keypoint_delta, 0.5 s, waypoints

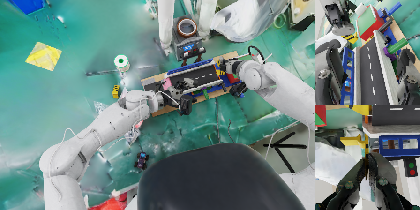R 276 878 385, -29 79 54, -94 -12 -32, 4. L 150 850 250, 93 22 29, 6 70 -72, 70. Camera 1044, 0 98 22, 100 0 0

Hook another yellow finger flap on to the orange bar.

R495515497495499500504499503 L500500500500503496500497503
